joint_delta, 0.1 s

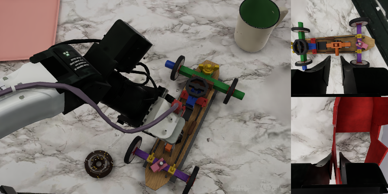R joints -17 124 94 -41 -2 -6, 433 -449 40, 32 -7 -95, -21 -98 0, 15. L joints -46 87 65 -41 39 68, 194 3 150, -19 -70 -69, -87 44 -21, 23. Camera 1 -1 697, 41 6 -91, 4 -100 -5

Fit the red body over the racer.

R501498490507501501501 L500500500500500500499
